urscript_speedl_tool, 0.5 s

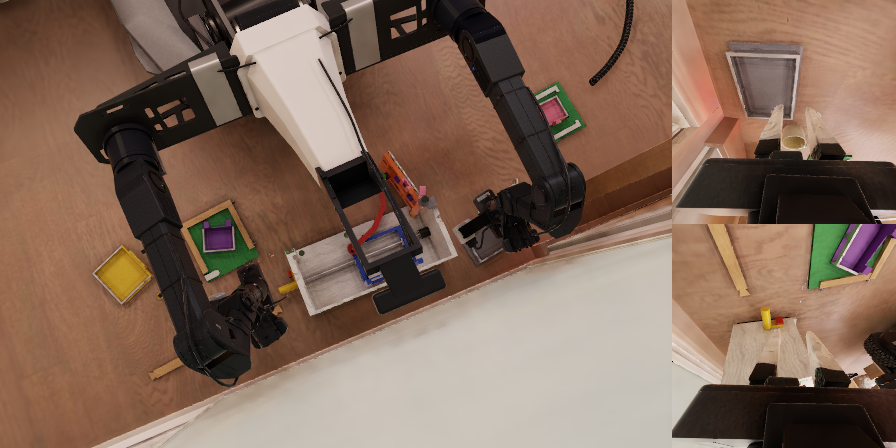R -161 1346 68, 9 96 27, -36 -22 91, 31. L 368 1424 224, 0 100 0, -51 0 86, 26. Camera 1494, 0 99 15, 100 0 0

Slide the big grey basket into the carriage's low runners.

speedl(in_tool([0.000, 0.000, 0.000, 0.00, 0.00, 0.00]), a=5) # right
rq_move(173) # right
speedl(in_tool([-0.001, 0.001, 0.000, 0.00, 0.00, 0.00]), a=5) # left
rq_move(193) # left
